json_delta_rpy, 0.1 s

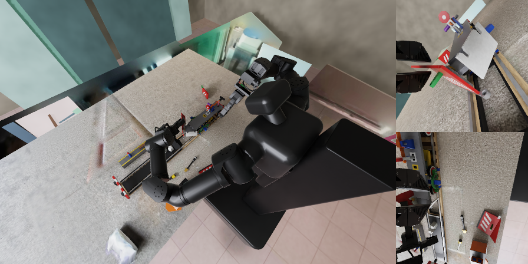R 267 -28 264, 20 45 -87, -16 89 43, 26. L 491 109 125, 34 -85 -40, 63 52 -58, 18. Camera -38 468 996, 38 -36 -85, -70 -71 -1

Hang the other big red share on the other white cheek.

{"right": {"grip": 0.26}, "left": {"position": {"x": -1.8, "y": 3.5, "z": 1.6}, "grip": 0.54}}
